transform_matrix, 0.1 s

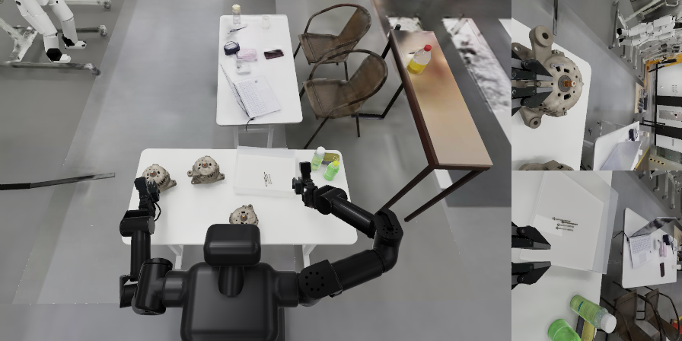R 524 -284 213, 70 11 -71, 15 -99 0, 18. L 530 430 162, 86 17 -48, 19 -98 0, 9. Camera -107 -46 1430, 49 -3 -87, -1 -100 3
right matrix: 0.701 0.151 0.697 0.524 0.107 -0.989 0.106 -0.284 0.706 0.000 -0.709 0.213; gripper: 0.018
left matrix: 0.467 0.189 0.864 0.530 0.089 -0.982 0.167 0.430 0.880 -0.001 -0.475 0.162; gripper: 0.009

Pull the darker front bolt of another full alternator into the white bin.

right matrix: 0.700 0.149 0.698 0.524 0.106 -0.989 0.105 -0.284 0.706 0.000 -0.708 0.213
left matrix: 0.461 0.190 0.867 0.531 0.088 -0.982 0.169 0.431 0.883 -0.002 -0.469 0.204; gripper: 0.000
